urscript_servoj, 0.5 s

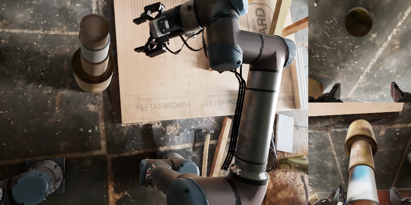R joints 87 -90 74 -71 -51 -93, 480 -28 494, 0 64 -77, -100 0 0, 87. L joints 107 -67 95 -125 -123 79, 615 478 163, 26 -50 -83, 89 45 0, 88. Camera 185 97 1118, 14 -27 -95, -3 -96 27
servoj([1.5163, -1.5762, 1.2831, -1.2333, -0.8873, -1.6314]) # right
rq_move(2) # right
servoj([1.8617, -1.1629, 1.6594, -2.1865, -2.1486, 1.3725]) # left
rq_move(0) # left

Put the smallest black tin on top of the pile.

rq_move(0) # right
servoj([2.0124, -1.0418, 1.8105, -2.3945, -2.1691, 1.4823]) # left
